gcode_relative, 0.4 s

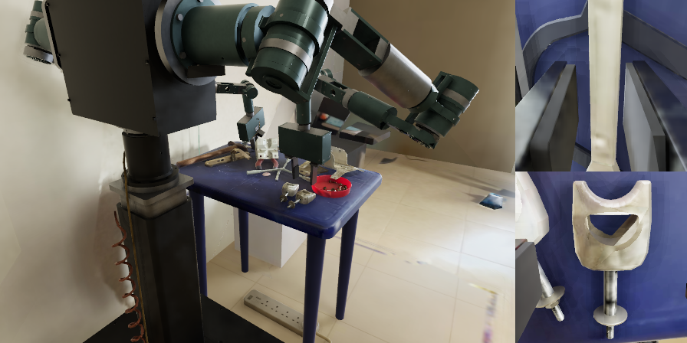R 370 -230 84, 11 -1 -99, -12 -99 0, 56. L 685 186 18, 28 4 -96, -95 -10 -28, 16. Camera -451 -650 488, 75 54 -39, 58 -81 0

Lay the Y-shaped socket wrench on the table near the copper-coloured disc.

T1 G91 G1 X0.0 Y0.0 Z0.0 A0.0 B0.0 C0.0 S55.9
T2 G91 G1 X-3.4 Y-3.3 Z20.4 A0.1 B0.2 C0.1 S15.6
